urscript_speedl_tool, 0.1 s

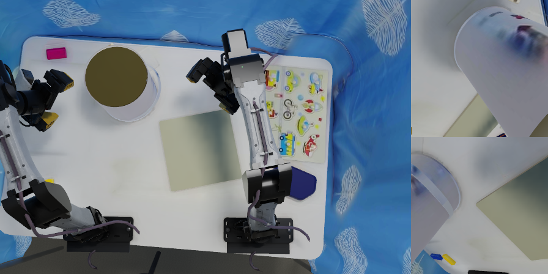R 6 1173 283, -45 89 0, 74 37 -56, 94. L -370 1155 256, 45 86 25, 52 -47 71, 94. Camera 1364, 0 99 14, 100 0 0

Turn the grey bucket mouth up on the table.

speedl(in_tool([-0.002, -0.100, 0.103, 0.21, -0.37, 0.36]), a=5) # right
rq_move(0) # right
speedl(in_tool([0.041, 0.008, 0.056, -0.17, -0.29, -0.55]), a=5) # left
rq_move(0) # left
